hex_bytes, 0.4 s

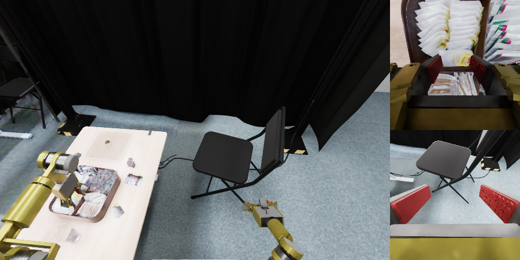R 290 882 368, 2 70 71, 100 -4 2, 83. L -579 881 375, -18 98 2, 16 1 99, 50. Base. Camera 940, 0 73 69, 100 0 0

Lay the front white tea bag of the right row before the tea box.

8008008008008008000007078A45637F374C8056FC800800808
